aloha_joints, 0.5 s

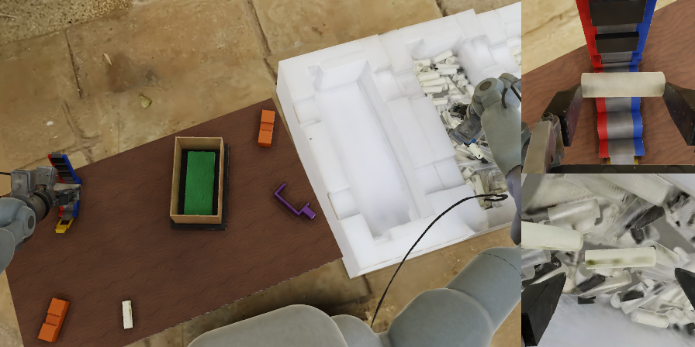R joints -13 30 -46 40 -42 34 -39, 453 -712 155, 13 -23 -96, 87 50 0, 90. L joints 145 38 -63 -79 -106 13 2, 577 366 218, 46 -16 -88, -35 -94 -1, 63. Camera 98 -5 1447, 29 -9 -95, -29 -96 0
[2.524, 0.668, -1.103, -1.381, -1.843, 0.220, 0.038, 0.62, -0.230, 0.515, -0.798, 0.707, -0.725, 0.592, -0.673, 0.89]

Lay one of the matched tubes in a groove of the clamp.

[2.540, 0.665, -1.117, -1.368, -1.871, 0.208, 0.026, 0.21, -0.230, 0.515, -0.798, 0.707, -0.725, 0.592, -0.673, 0.89]
